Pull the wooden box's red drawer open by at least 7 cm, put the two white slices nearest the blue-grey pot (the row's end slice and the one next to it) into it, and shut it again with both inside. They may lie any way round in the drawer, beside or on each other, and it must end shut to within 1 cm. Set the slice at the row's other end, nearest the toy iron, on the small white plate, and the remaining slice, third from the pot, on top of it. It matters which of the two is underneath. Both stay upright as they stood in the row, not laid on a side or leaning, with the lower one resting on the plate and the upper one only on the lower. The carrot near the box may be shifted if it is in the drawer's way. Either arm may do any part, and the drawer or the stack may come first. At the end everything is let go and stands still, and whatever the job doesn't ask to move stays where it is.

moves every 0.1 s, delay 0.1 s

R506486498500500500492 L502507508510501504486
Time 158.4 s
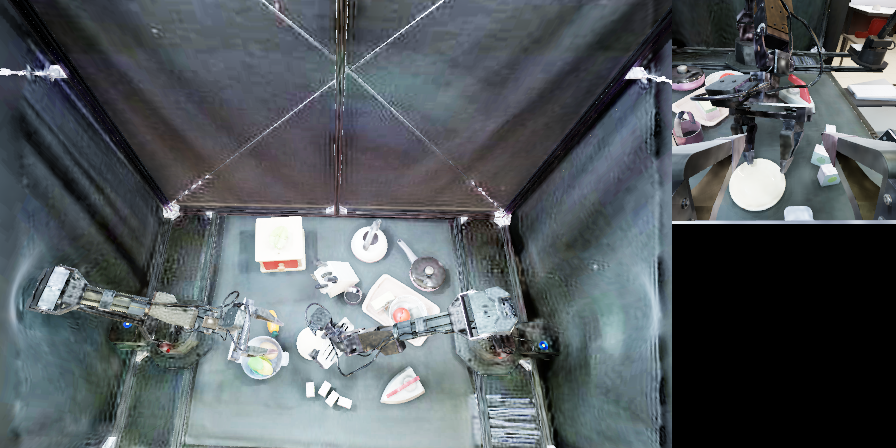C564 R487801298442581508447470421061 L466762296594531484514508599060

R512471497500500500492 L505513516520502508486
R525457493500498498495 L507516523527503511492
R534450489500496496500 L508513527530504511500
R546460487500494492500 L508511528530506512500
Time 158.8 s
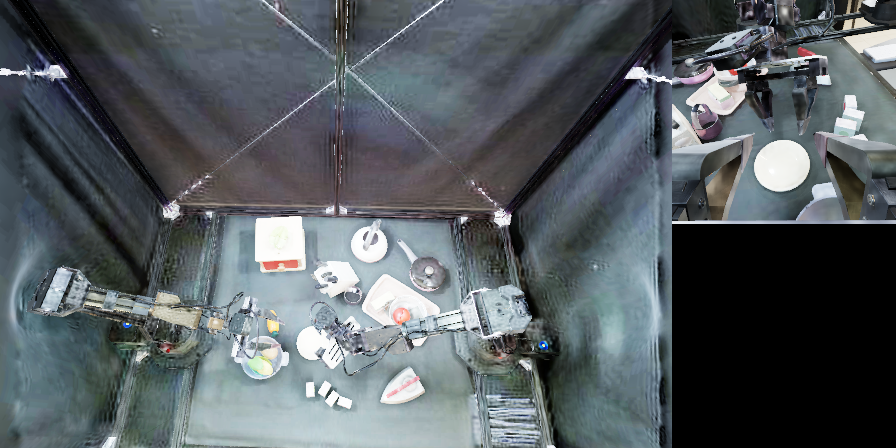C564 R493793297444583508447472420053 L466768301589544490517486598047

R553473484500493488500 L507510529529506513500
R557483484499492486500 L505508530526506514500
R560490484499492485500 L504507531524506515500
R561493483500491485500 L502507531523507516500
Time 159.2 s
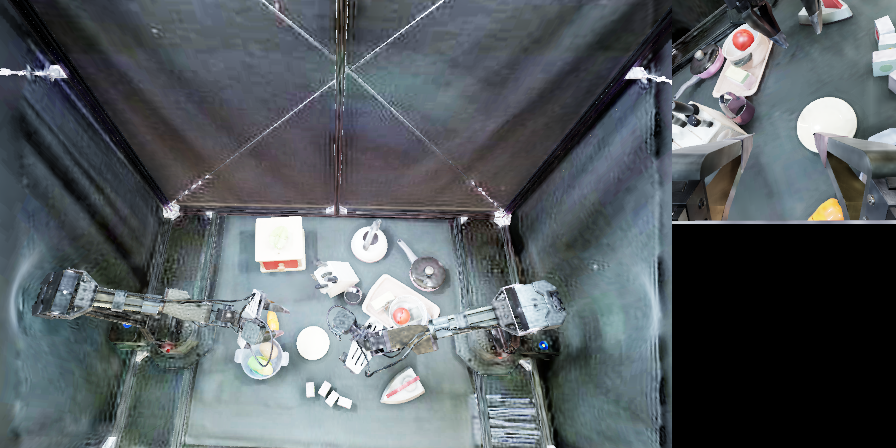C564 R512785292457590504450480416053 L467774310580560503532454583047

R561494484500491484500 L501506531524508516500
R561495485500490484500 L498507532523509517500
R561496485500491483500 L497507533523509518500
R561495485500491483500 L495508535522510519500
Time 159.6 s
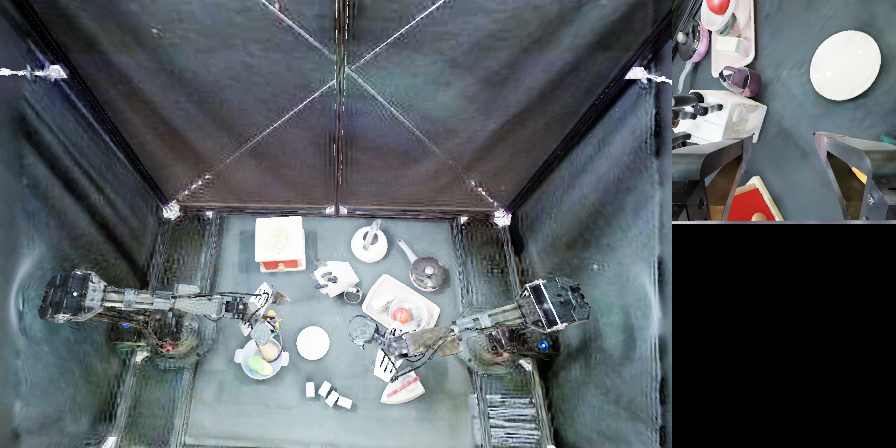C564 R536782287478598501457491410053 L466780322563576516556441558047

R562496484500491483500 L493508535521511520500
R556497486500491485500 L492508535520511521500
R551498488501492486500 L490509535518511522500
R532500492501494491500 L489509534517512522500
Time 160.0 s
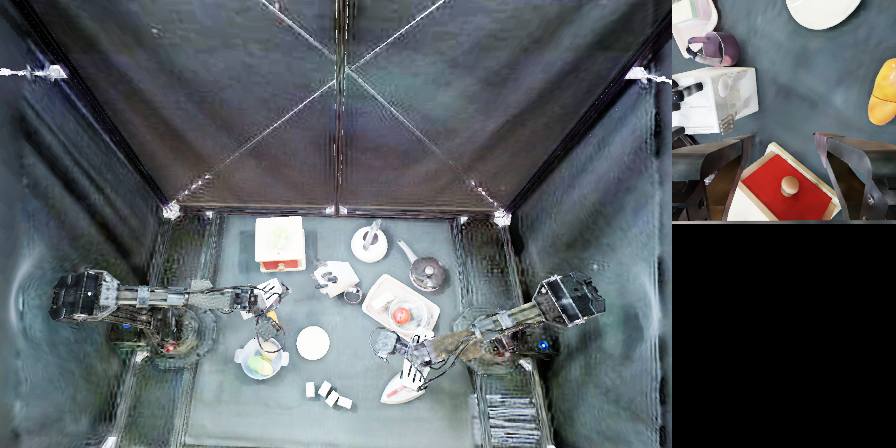C564 R556781282496600500465499406053 L463786333545585528579448532047

R514500496500497496500 L488510535516512523500
R504501499 L488509534514512522500
L488509532513511521500
L493504522509506513500
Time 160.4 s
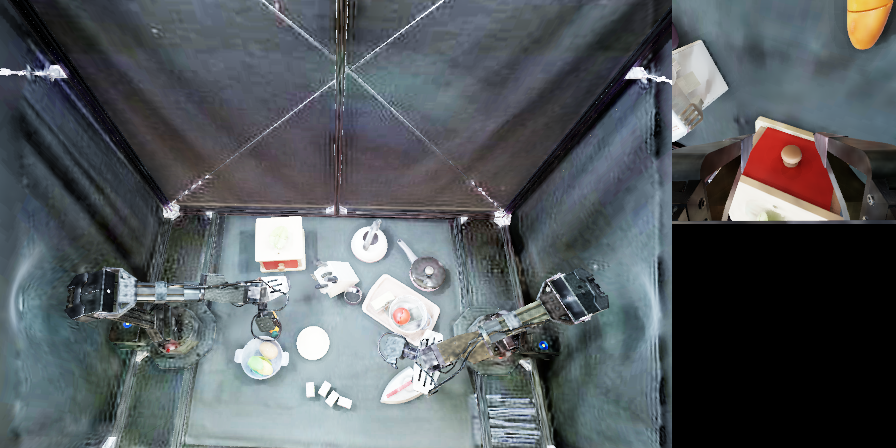C564 R559781281500600500467500405053 L458791344525589538595470509047

L498498511504502505500
L502494505
L502494504
L501494504
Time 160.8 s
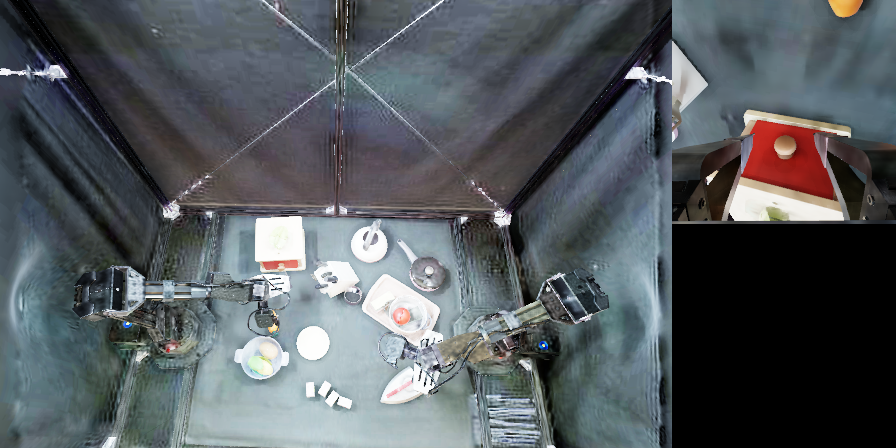C564 R559781281500600500467500405053 L457792346521589540597475505047

L501494504
L502494504
L502494504
L502495504
L501495504
L501495503
L501495504
L501496503
L502494504
L501495503
L501495504
L501495503
L501494504
L502494504
L501495504
L502495503
L501495504
L501494504
L501495503
L502494503
L503501512
L506507520
L506511525
L507509523
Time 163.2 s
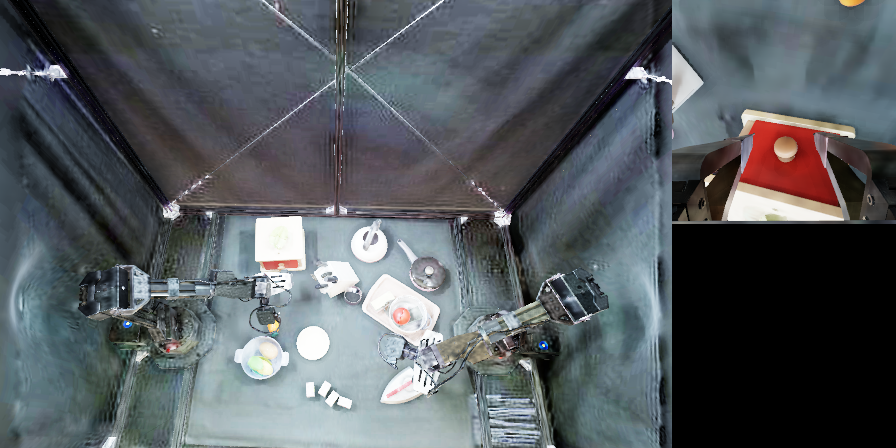C564 R559781281500600500468500405053 L458796350521589540597475506047

L507506520
L506504518
L505503517
L504503516
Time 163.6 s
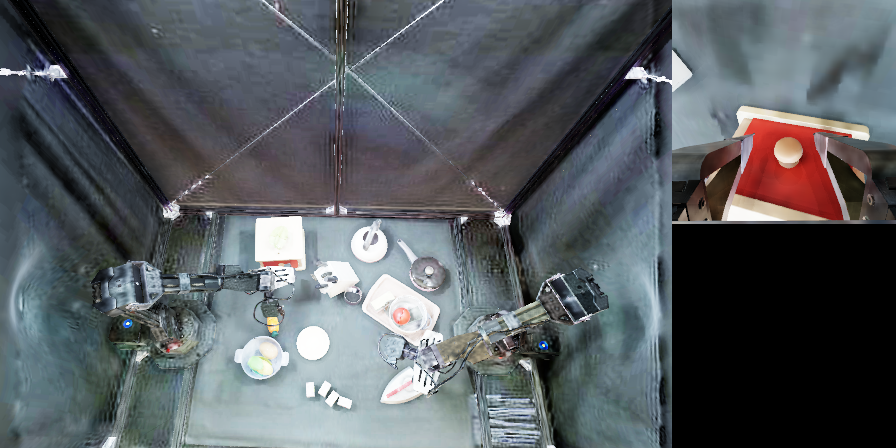C564 R559781281500600500468500405053 L459800355521589540597475506047

L503499513501499498463
L502496508501499498463
L503494505501499498476
L503494504501499498491
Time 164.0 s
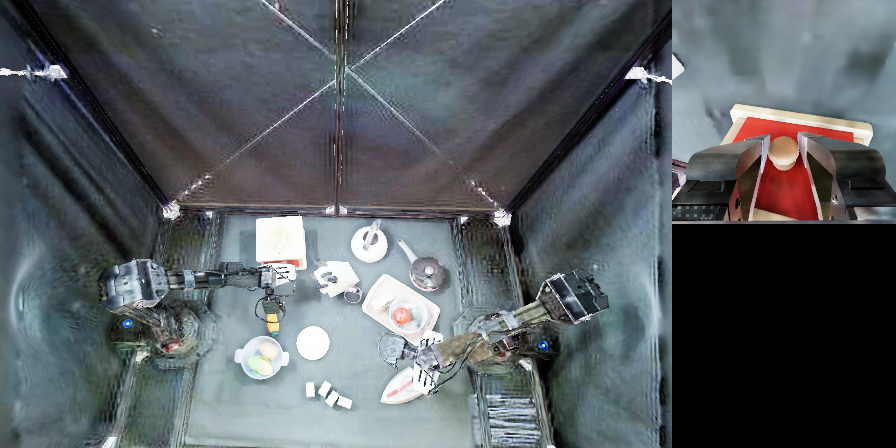C564 R559781281500600500468500405053 L459802357521589540597475506019

L503494504501499498491
L502494505501499499491
L504494492
L505494481
L505494470
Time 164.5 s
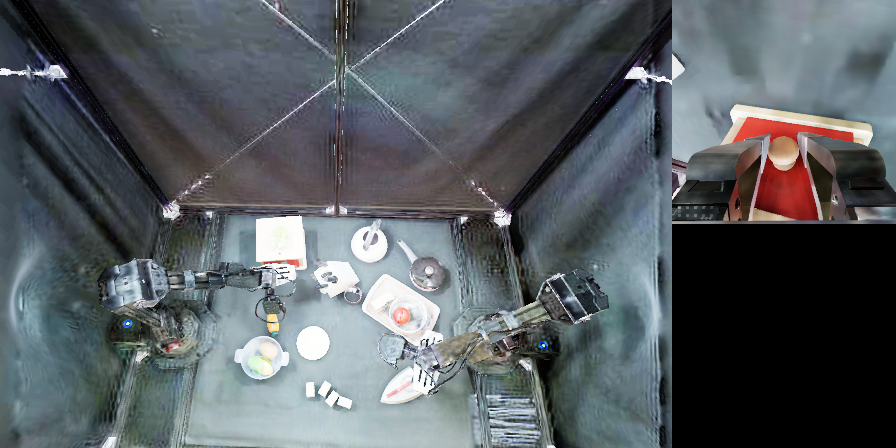C564 R559781281500600500468500405053 L459802356520589540597475507019

L505493466
L504494465
L503494465
L502494468
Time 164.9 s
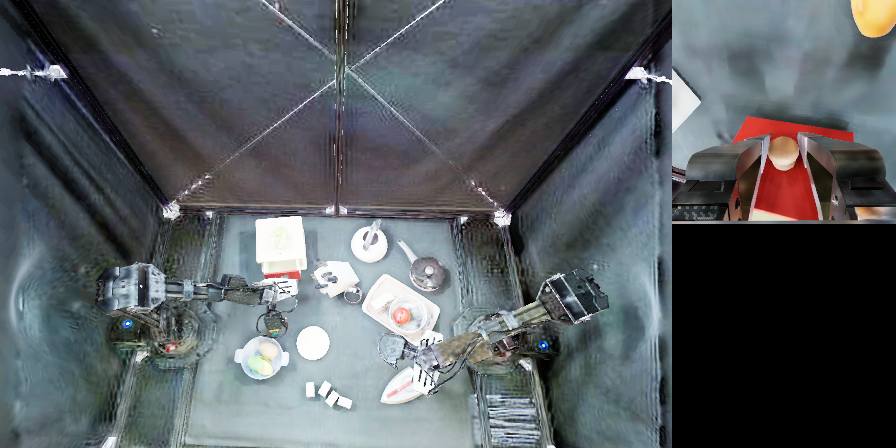C564 R559781281500600500468500405053 L461802343520589541597475507019

L502494473
L501495478
L502494481
L500494489
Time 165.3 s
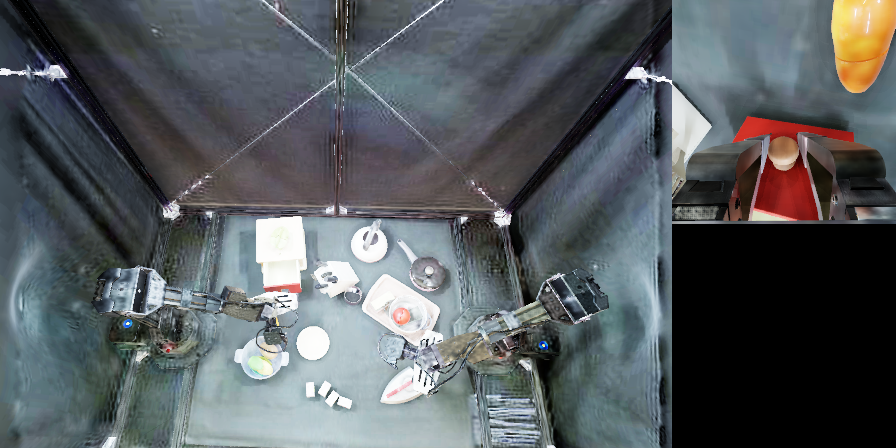C564 R559781281500600500468500405053 L461802334520589540597475506019

L500494496
L500494499501500498520
L500494500501500498520
L500494500500499498515
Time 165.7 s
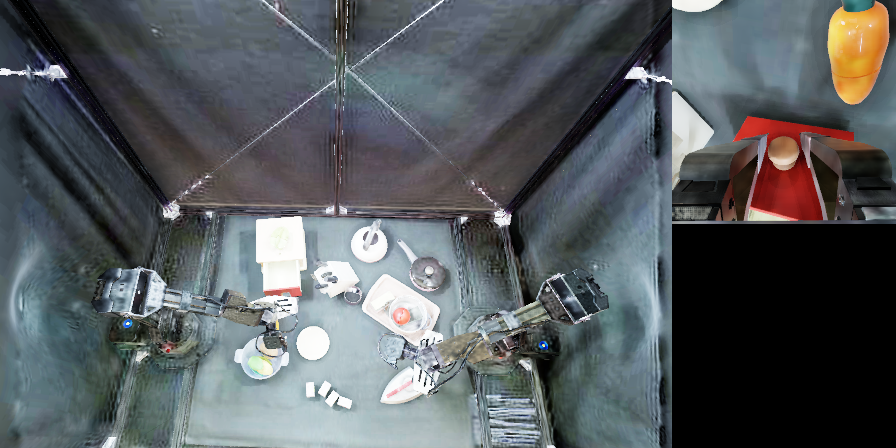C564 R559781281500600500468500405053 L462802333521589541597475505037

L500494500
L500494501
L499495501
L499495501
L496483489
L495471476
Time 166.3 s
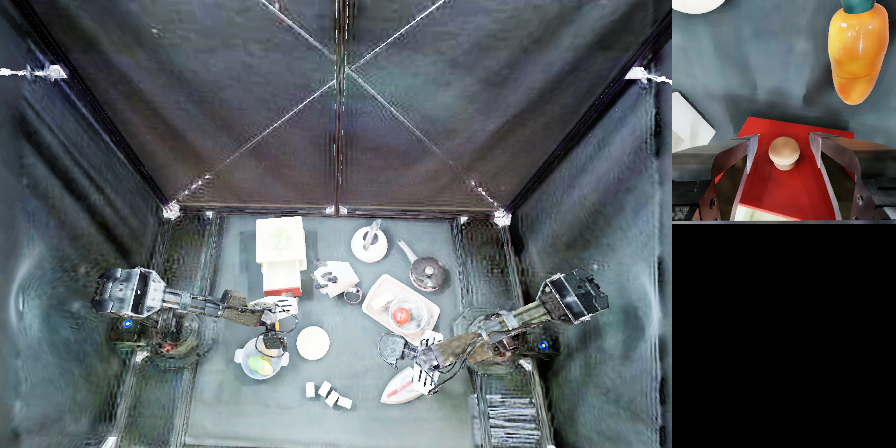C564 R559781281500600500468500405053 L461801332521589541597475506039

L495462461499496498500
L499459454497491497500
L503470457494482496521
L507481461492475496521
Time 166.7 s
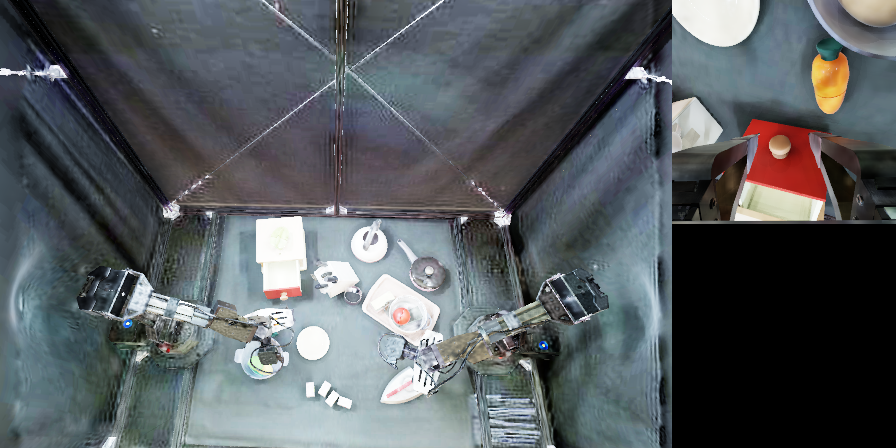C564 R559781281500600500468500405053 L459791319518590540596474513043

L510490466491472495512
L510496468491471496500
L511497469490472496500
L511497469490472496500
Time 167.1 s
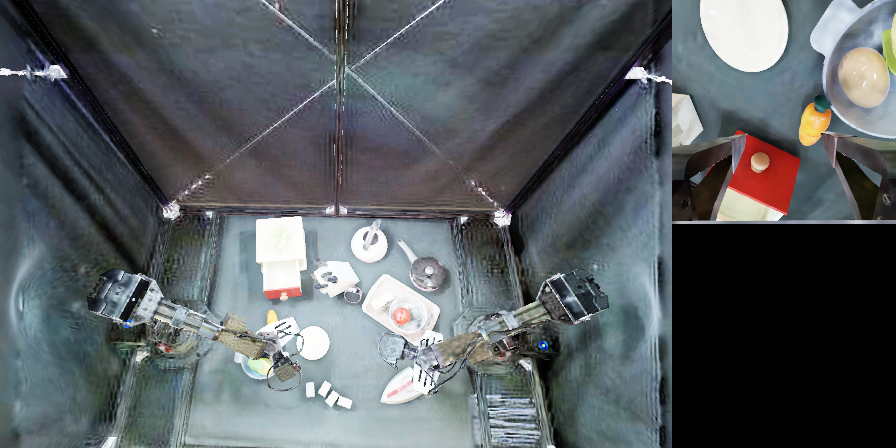C564 R559781281500600500468500405053 L462790306508594534582474551060

L511497469490471496500
L513497469490471496500
L512497469490471496500
L512496469490472495500
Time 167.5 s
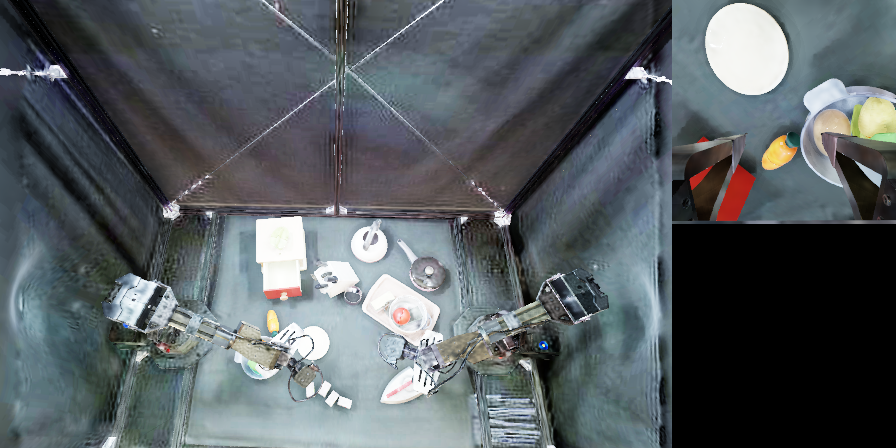C564 R559781281500600500468500405053 L465791295500597524557480580060

L512495469490472495500
L512495468490472496500
L514495468490472495500
L513496469490472495500
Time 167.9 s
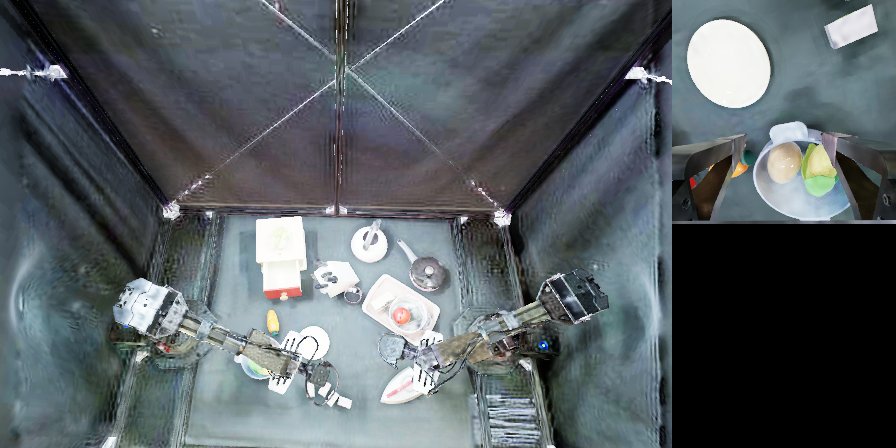C564 R559781281500600500468500405053 L469793285497599513524488596060

L514494469490473494500
L513495469490474495500
L510493479493483496500
L507491489496493497500
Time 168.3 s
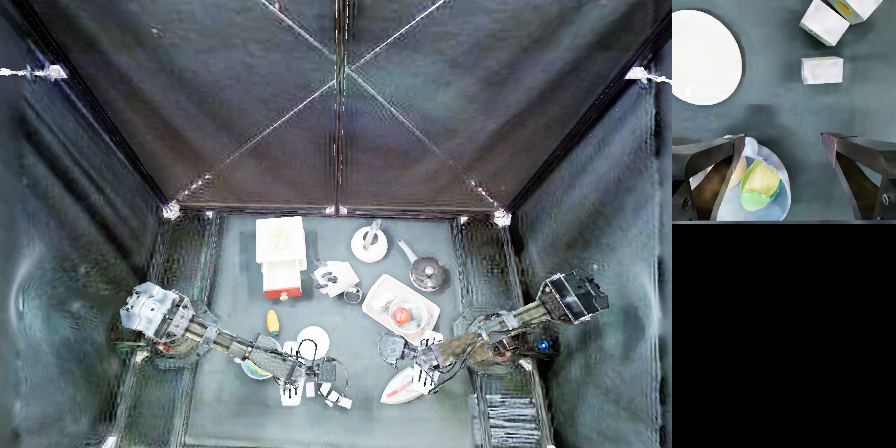C564 R559781281500600500468500405053 L472794275498600502493498600060

L505491496498498497500
L505491499
L504492499
L504491499
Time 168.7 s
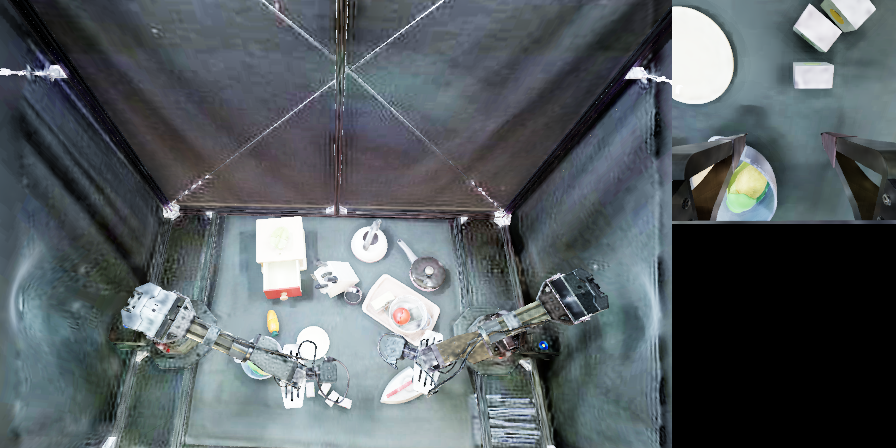C564 R559781281500600500468500405053 L472794275499600501492499600060

L504491500
L503491500
L504490499
L503491499
L504491499
L503492500
L503491499
L504491499
L503491499
L503491499
L503491499
L502491499
L503491499
L503492499
L502492499
L503491500
L503491499
L503491499
L504491499
L517493491
L532494483
L533504481
L529512484
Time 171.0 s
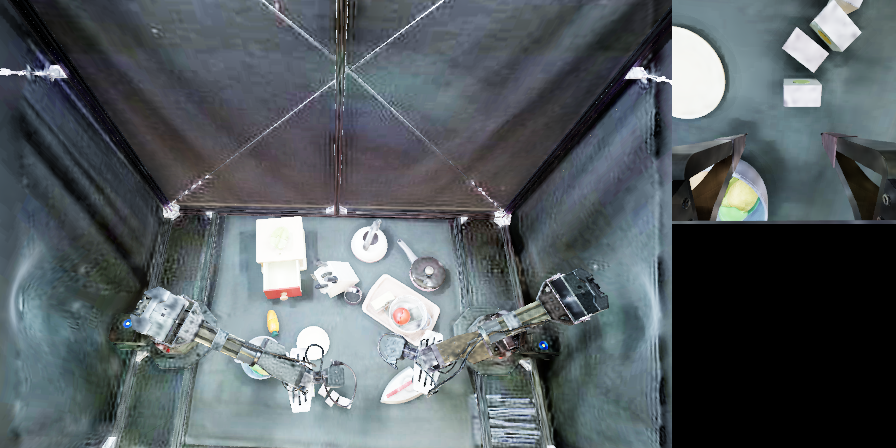C564 R559781281500600500468500405053 L479796271499600501492499600060

L519517490
L511518495
L506514497
L504512499
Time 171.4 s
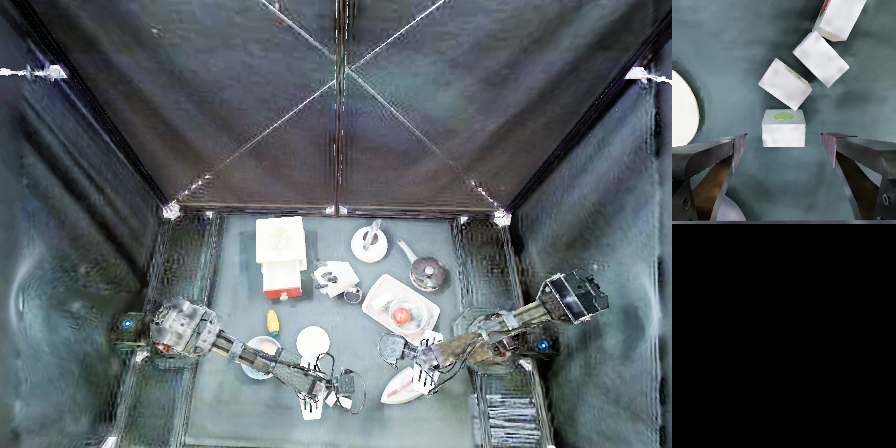C564 R559781281500600500468500405053 L484805268500600500492500600060

L501505499500500499460
L501499500500500499460
L500493499500500499460
L501492499500500498466
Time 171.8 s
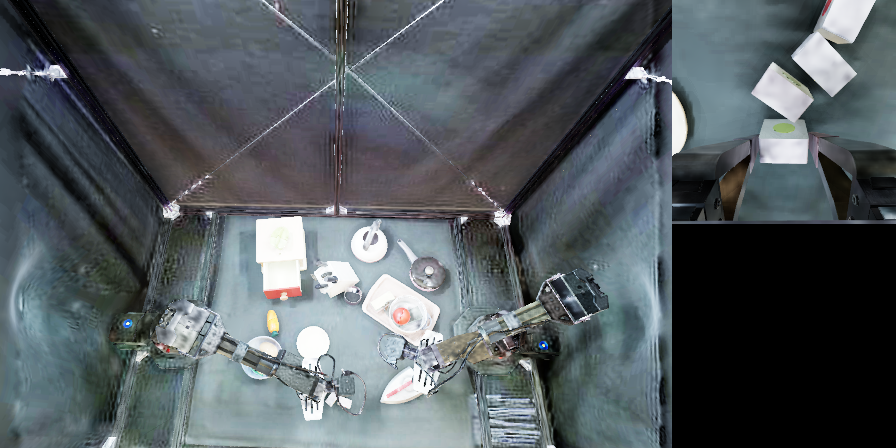C564 R559781281500600500468500405053 L484808268499600500492499600035

L501493500500500499466
L501492500499499498466
L501476500
L501457500
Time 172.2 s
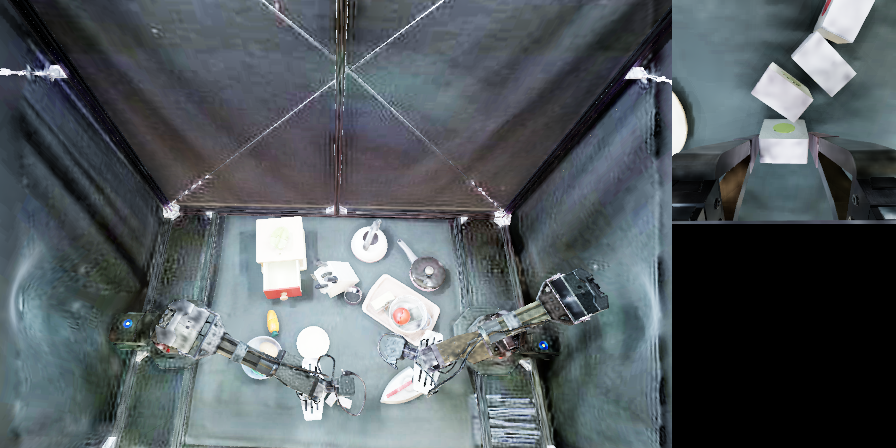C564 R559781281500600500468500405053 L483808268499600501492499600035

L502444500
L506436499499499496490
L505453498499500496490
L504469499499500496490
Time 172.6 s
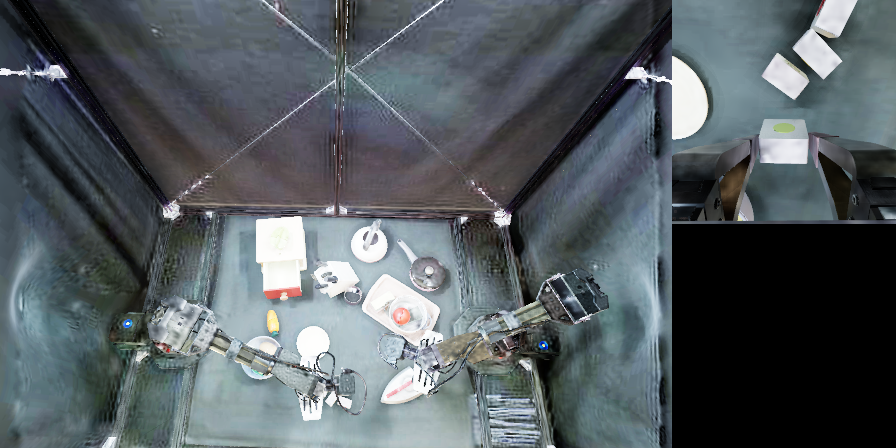C564 R559781281500600500468500405053 L483795268497600502492498600035

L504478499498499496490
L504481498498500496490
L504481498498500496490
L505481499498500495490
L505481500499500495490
